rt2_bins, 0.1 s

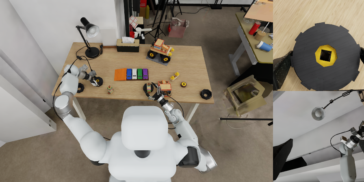R 530 -48 173, 66 70 26, -21 51 -84, 100. L 678 383 23, 28 -45 -85, -86 -51 -1, 92. Camera -171 20 1177, 55 2 -84, 2 -100 -1

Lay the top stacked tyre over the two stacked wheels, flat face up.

0 128 128 128 128 128 128 0 128 128 128 128 128 128 59
